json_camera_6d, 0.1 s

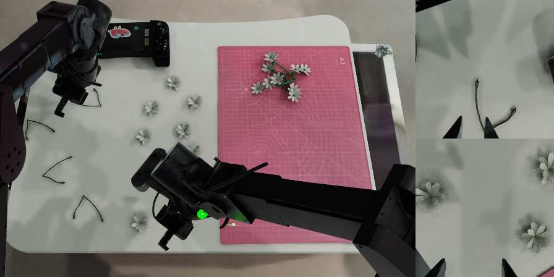R -49 121 801, -31 21 93, 56 -75 36, 42. L -266 -93 909, -33 30 89, 33 -85 41, 17. Camera 845, 1 -42 -91
{"right": {"position": [-0.049, 0.121, 0.801], "rotation": [-0.768, -0.631, -0.109, 0.562, -0.745, 0.358], "gripper": 0.042}, "left": {"position": [-0.266, -0.093, 0.909], "rotation": [-0.886, -0.427, -0.180, 0.328, -0.852, 0.408], "gripper": 0.017}}

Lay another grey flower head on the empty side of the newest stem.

{"right": {"position": [-0.094, 0.134, 0.796], "rotation": [-0.821, -0.555, -0.131, 0.478, -0.795, 0.373], "gripper": 0.043}, "left": {"position": [-0.265, -0.093, 0.909], "rotation": [-0.886, -0.427, -0.180, 0.328, -0.852, 0.408], "gripper": 0.018}}
